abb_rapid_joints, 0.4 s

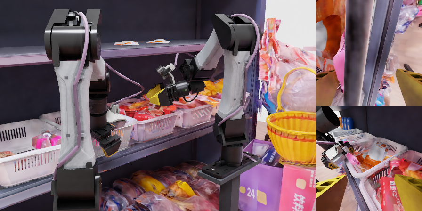R joints -24 84 43 -15 -74 -54, 324 -220 169, 53 82 -23, 84 -55 -2, 80. L joints -39 101 63 -31 -5 44, 310 17 58, 34 -17 -93, -94 -17 -31, 93. Camera -482 489 412, 71 -66 -25, -68 -73 0
T_ROB_R: MoveAbsJ [-23.8,84.1,43.0,-15.3,-73.8,-54.5], vmax, fine, tool0;
T_ROB_R: g_MoveTo 79.6;
T_ROB_L: MoveAbsJ [-39.3,100.8,62.9,-30.5,-4.9,43.9], vmax, fine, tool0;
T_ROB_L: g_MoveTo 93.4;

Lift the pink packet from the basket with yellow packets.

T_ROB_R: g_MoveTo 79.8;
T_ROB_L: MoveAbsJ [-39.8,99.4,62.9,-32.7,-5.4,44.4], vmax, fine, tool0;
T_ROB_L: g_MoveTo 94.0;
